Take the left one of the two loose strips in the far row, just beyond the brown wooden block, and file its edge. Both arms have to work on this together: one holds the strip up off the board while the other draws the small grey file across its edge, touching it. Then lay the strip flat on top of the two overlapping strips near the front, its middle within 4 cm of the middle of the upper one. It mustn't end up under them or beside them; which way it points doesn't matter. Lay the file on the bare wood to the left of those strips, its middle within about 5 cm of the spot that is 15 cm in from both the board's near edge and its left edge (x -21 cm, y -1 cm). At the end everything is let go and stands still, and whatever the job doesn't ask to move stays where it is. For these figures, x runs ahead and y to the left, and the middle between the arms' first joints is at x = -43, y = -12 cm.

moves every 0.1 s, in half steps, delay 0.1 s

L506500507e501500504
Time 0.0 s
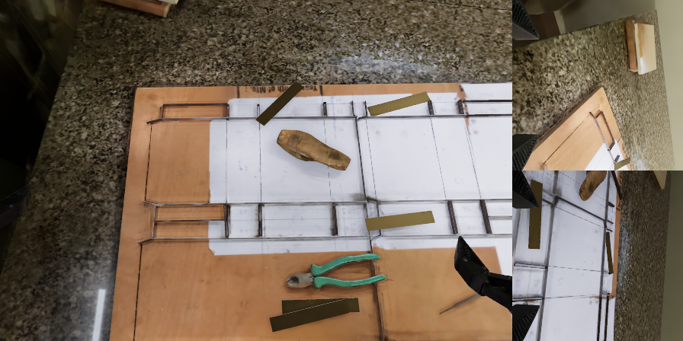C568 R590659292486559580599502515103e566646173 L403658316542558570586499449104e425652213

L518498525503502495500e503502512
L540494551508502488500e504502526
L561490575509504484500e506502538
L584488592510506479500e509500551
L603482606509508477500e512498563
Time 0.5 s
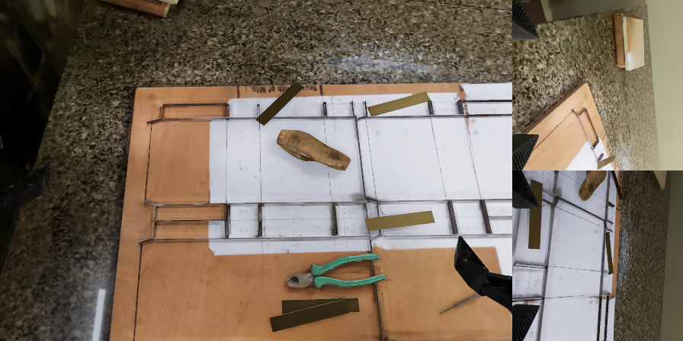C568 R590659292486559580599502515103e566646173 L414657330549550572585493448104e426652219

L625480614507508476500e513496571
L647474617505510474500e515492579
L665476609499512478500e516486584
L677478598494514483500e517480588
L688482584491516488500e518474590
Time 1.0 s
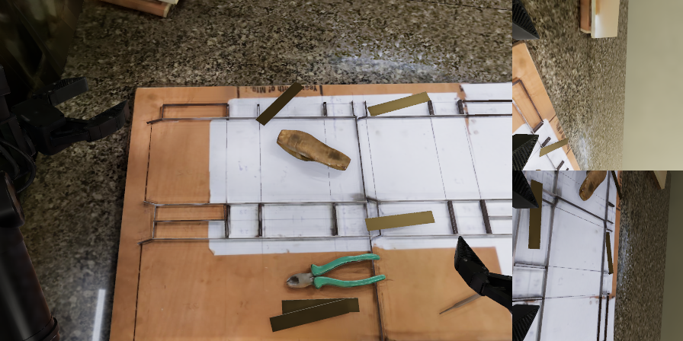C568 R590659292486559580599502515103e566646173 L451654357563538568578476442104e430650237

L691490567487518495500e518468590
L686500545484518503500e517462588
L674510527484518512500e518458584
L655524507482516520500e518454580
L632534494481516527500e516450574
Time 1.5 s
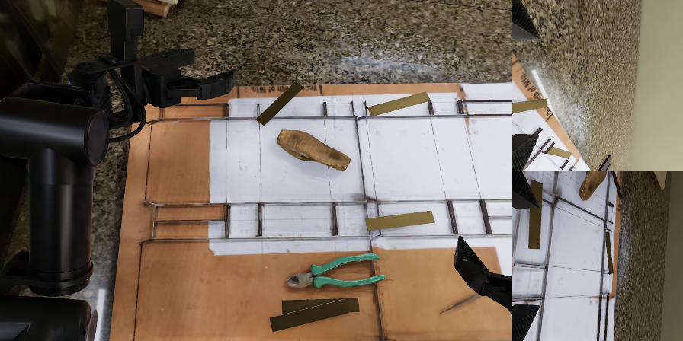C568 R590659292486559580599502515103e566646173 L495658366568550553571469437104e434641257

L601540484485514534500e515448568
L569546481488512537500e513450561
L542548478491510541500e512452553
L517546482493508541500e510454547
L501538485496506538500e509458539
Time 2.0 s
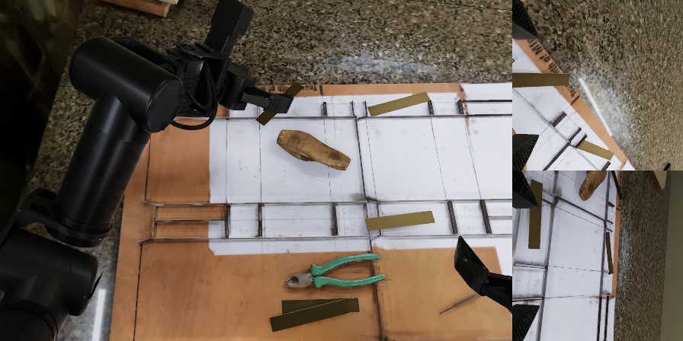C568 R590659292486559580599502515103e566646173 L511669361554574540573482434104e438631270

L485532489498504535500e505462532
L480524492498504529500e503470524
L479516498500502520500e502478518
L486508501501500512500e500486510
L492504500499500506500e501494506
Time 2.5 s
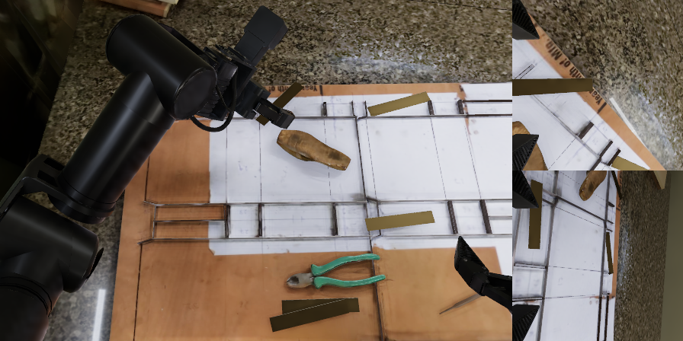C568 R590659292486559580599502515103e566646173 L508677359536586537573499432104e439623277

hold
hold
hold
hold
L504502501498500502474
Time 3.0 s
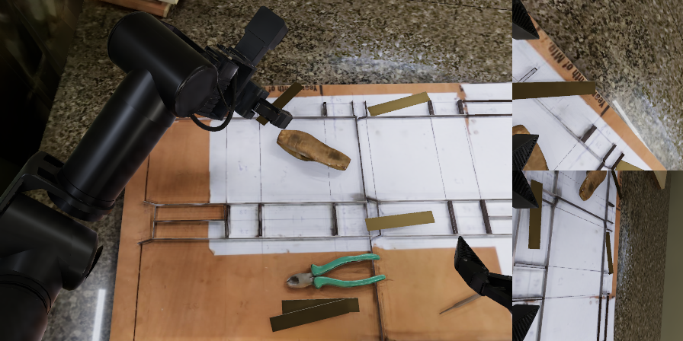C568 R590659292486559580599502515103e566646173 L508677359535586537573500432104e440622277

L505504503498500502474
L507504505498500502477
L505504505497500503488
L510502506e500472518
L508502508498498502500e498470519
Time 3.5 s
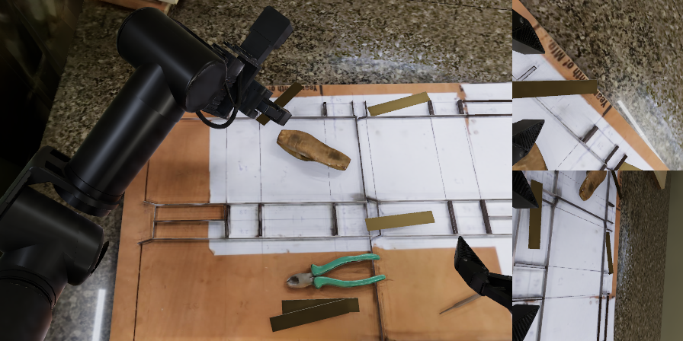C568 R590659292486559580599502515103e566646173 L509678359533588534573499432078e442620279

L493504514499496506473
L498502511499498504473
L508502507498500502479
L510502506497500503492e505472515
L508502508e506468517
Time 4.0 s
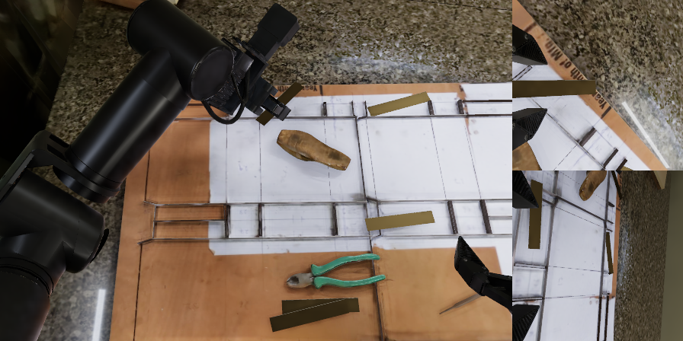C568 R590659292486559580599502515103e566646173 L510680360530590532574499433053e443616282

L497500515499498504500
L496502509
L505502505498500502482
L507504505498500502482e505476511
L508502507498498502485e507472513
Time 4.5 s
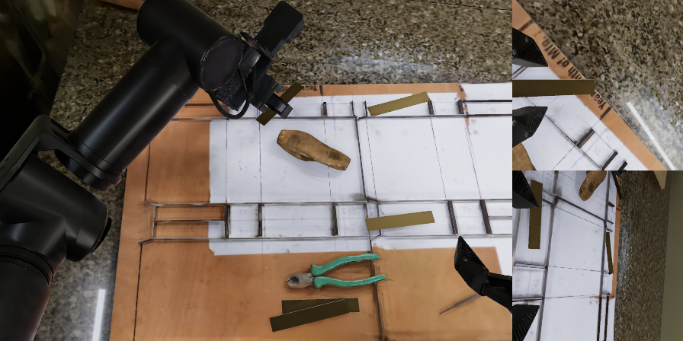C568 R590659292486559580599502515103e566646173 L512681360529591530574499433040e446610284

L495502513499498504494
L500502510
L508502507498500502500
L507506505497498503500
L505504505
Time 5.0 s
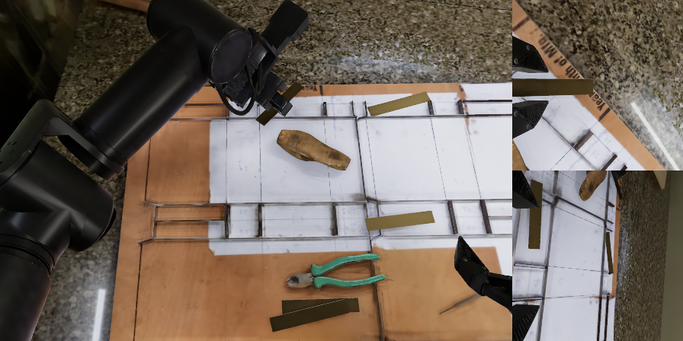C568 R590659292486559580599502515103e566646173 L512683362525593528575500434034e449605286

L505504505498500502500e518474506
L505506505497500505500e520470508
L498504511499498506500
L504502509
L503506503
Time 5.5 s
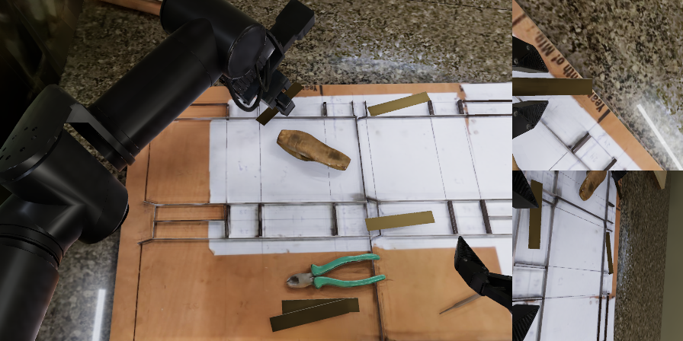C568 R590659292486559580599502515103e566646173 L513684363523594526576500435034e454601287

L502508502
L502506502e508490500
L502508500e507490503
L493506504
L493504504
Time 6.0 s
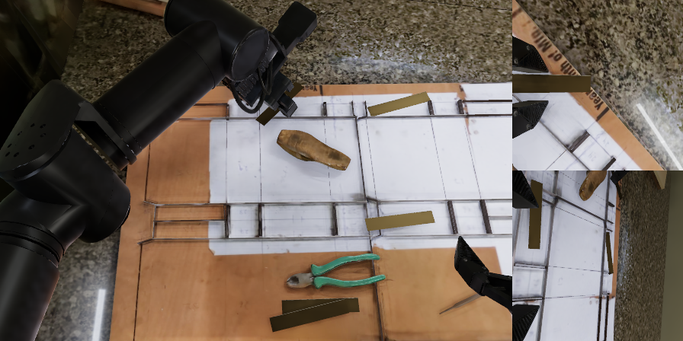C568 R590659292486559580599502515103e566646173 L514686363523594526576500434034e455600287

L496502501e506498499
hold
Le508498498
Le508498498
Le508498498
L500502500498500500466e508496500
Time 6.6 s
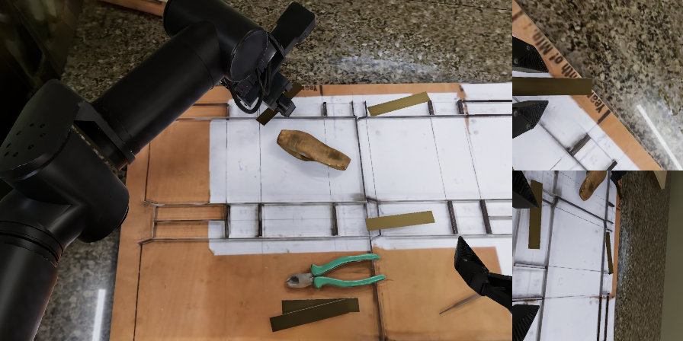C568 R590659292486559580599502515103e566646173 L513686363523594526576500435034e455600287

L500500500498500500466e508494500
L503500497500500500475
L502502498500500500478
L500502498498500500478
L498502500498500500478
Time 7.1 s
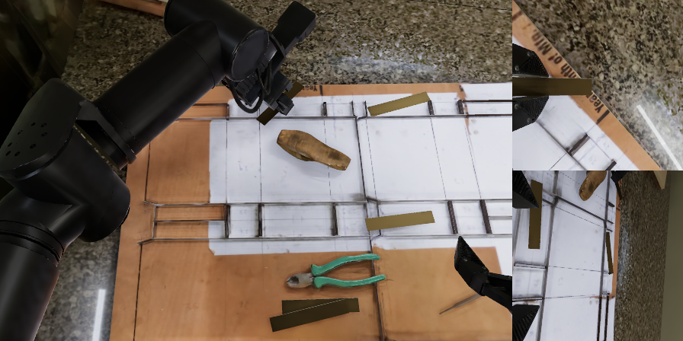C568 R590659292486559580599502515103e566646173 L513686363523594526576499435023e455599287

L498492500
L498484500
L499464496509504494490
L502446498515508486490
L491436479517510482490
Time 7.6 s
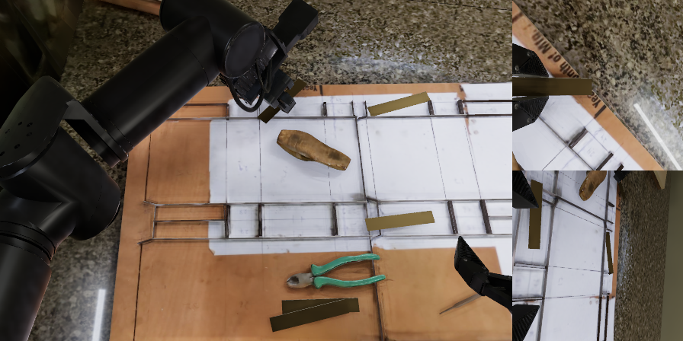C568 R590659292486559580599502515103e566646173 L514680362527592530574500432023e447601287

L488430464517508482490
L486430448518508482490
L484440438517510482490e390532467
L488458445517510482490e404524464
L486470462519508484490
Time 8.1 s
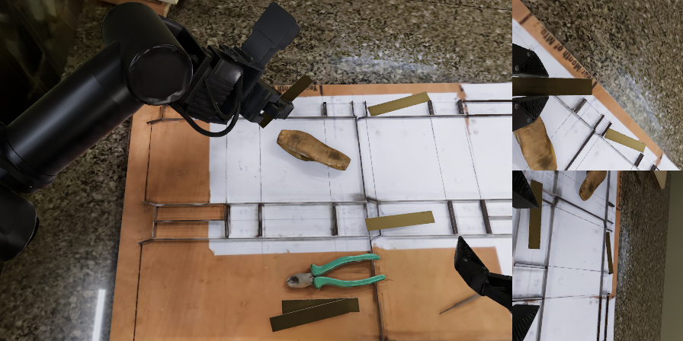C568 R590659292486559580599502515103e566646173 L513663350545580540567499426023e423610282

L489488478510504492490
L492498492
L498496502
L498496502
L498496502
L500496502
hold
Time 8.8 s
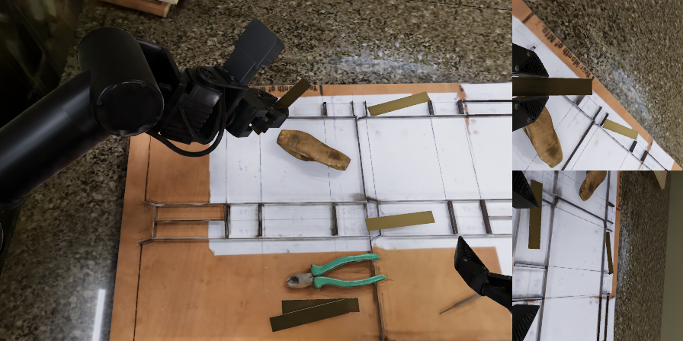C568 R590659292486559580599502515103e566646173 L511662347548577542566500425023e414612278

hold
hold
L502498500502502498490e493500497
L503498493505506493490e477498491
L502500483510514490490e457496481
L506504460513524485490e438494471
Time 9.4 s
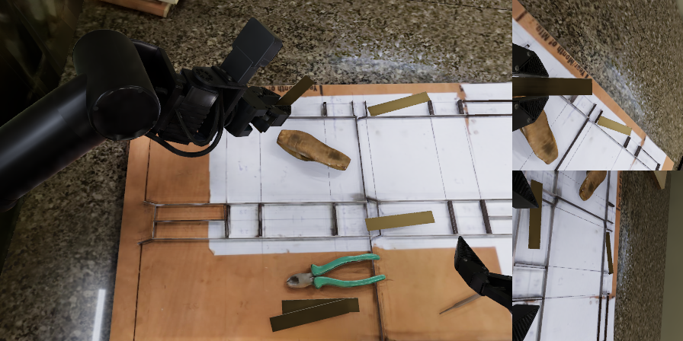C568 R590659292486559580599502515103e566646173 L513660347554572543562500422023e409611275

L509502428515534482490e425490459
L509502392512544481490e417486451
L509498355508552480490e419480446
L503496327506556480490e422476441
L496492313504556483490e430474442
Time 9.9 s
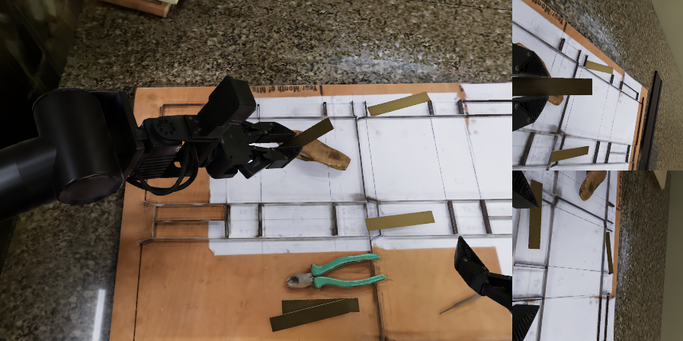C568 R590659292486559580599502515103e566646173 L518656318581554522526501403023e393607265

L487490321501550485490e443476447
L484490352498540490490e458478458
L485494405499524494490e474486473
L493500459500510498490e489494488
L495504489
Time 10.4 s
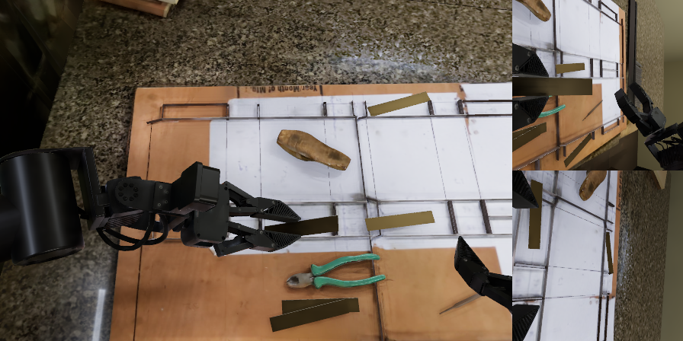C568 R590659292486559580599502515103e566646173 L517653289589546498497501400023e383603256

L499504496
L499504496
L499504496
L499504496
L500502498
hold
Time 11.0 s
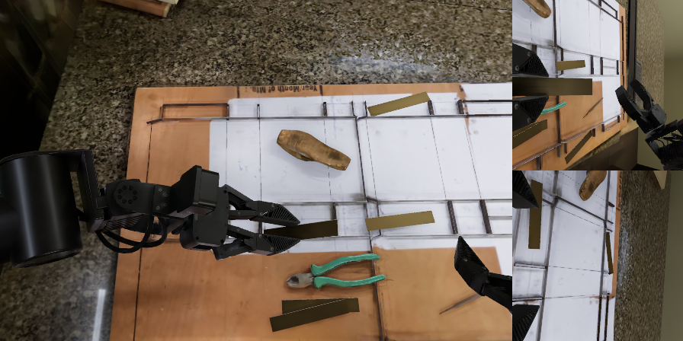C568 R590659292486559580599502515103e568645172 L516654288588547497496500400023e383603256

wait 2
R498504492497484495492
R495508485493470487492
R500514473490464484485
R497516470490464484489
R501518467490464484485e566454465
R497520468491464486489e563452470
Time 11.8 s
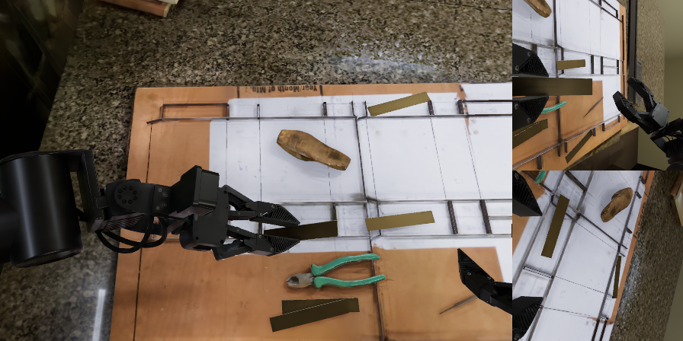C568 R588660288472564571591493542089e579640168 L516654288588547497496500400023e383603256

R501520467490464484485
R497520468490464484489
R497518468490464484485
R497518468491464486489
R499518469490464484485
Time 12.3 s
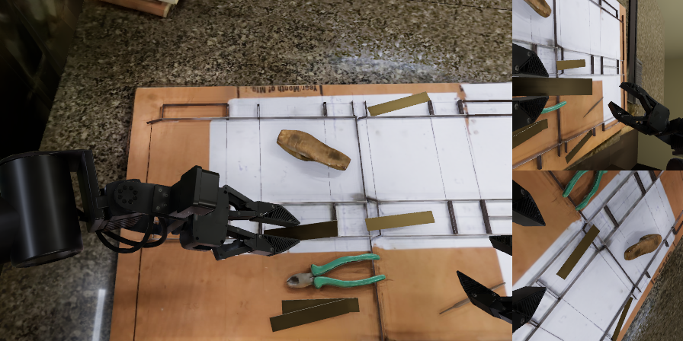C568 R586664280460573555570486570069e593630163 L516654288588547497496500400023e383603256

R500520471490464484489
R498520472492464483485
R497520470491464486489
R496520470491462486485
R498520472490462484489
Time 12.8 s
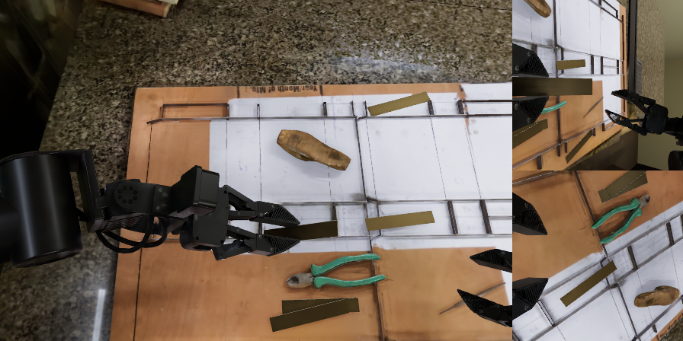C568 R585668273456583534538484591048e604621166 L516654288588547497496500400023e383603256

R498522472490464484487
R496522472491464486492
R496522472491462486495
R498524474492462483500
R499524476492462483500
